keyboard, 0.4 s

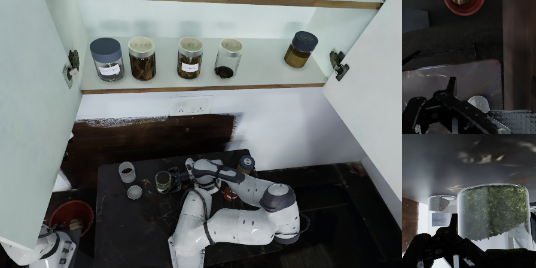R -60 1215 517, -87 47 -13, 15 0 -99, 81. L -481 994 559, 0 100 0, -8 0 100, 88. Camera 1277, 10 81 58, 99 -12 0

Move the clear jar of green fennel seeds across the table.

R> a8 r1 s8 q2 x21 L> d8 f3 s7
